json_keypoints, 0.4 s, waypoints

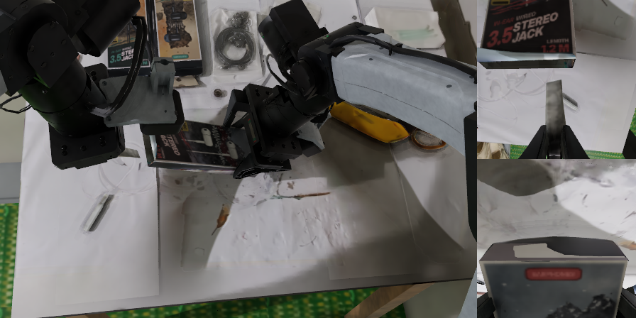R 301 -42 56, -13 55 -82, -98 -20 2, 70. L 252 113 176, 3 -14 -99, -98 -19 0, 11. Camera 5 -2 713, 39 -6 -92, -3 -100 5
{"right": {"points": [316.6, -108.2, 155.3, 345.1, -33.0, 55.5, 256.9, -51.3, 57.2]}, "left": {"points": [249.1, 130.0, 295.0, 237.0, 110.0, 176.3, 267.7, 116.0, 176.2]}}

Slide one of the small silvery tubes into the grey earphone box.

{"right": {"points": [316.4, -108.0, 155.6, 342.8, -33.3, 55.8, 258.8, -50.7, 57.4]}, "left": {"points": [248.3, 131.1, 296.0, 238.9, 111.3, 177.1, 267.0, 116.9, 177.4]}}
